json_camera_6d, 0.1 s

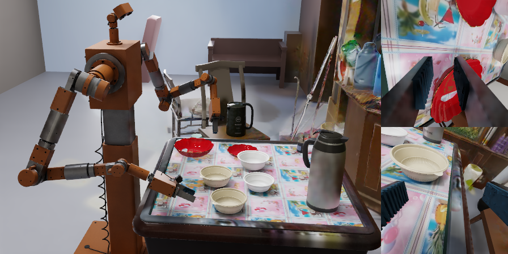R 3 260 1578, 91 41 4, 2 7 -100, 88. L 135 18 2238, 3 96 -27, 6 -27 -96, 23. Camera 871, 0 -94 -34
{"right": {"position": [0.003, 0.260, 1.578], "rotation": [0.408, -0.912, -0.055, 0.015, 0.067, -0.998], "gripper": 0.088}, "left": {"position": [0.135, 0.018, 2.238], "rotation": [0.998, -0.012, 0.067, 0.061, -0.270, -0.961], "gripper": 0.023}}

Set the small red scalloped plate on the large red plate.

{"right": {"position": [0.003, 0.263, 1.578], "rotation": [0.408, -0.911, -0.054, 0.016, 0.067, -0.998], "gripper": 0.088}, "left": {"position": [0.198, 0.024, 2.232], "rotation": [0.998, -0.015, 0.066, 0.058, -0.305, -0.951], "gripper": 0.021}}
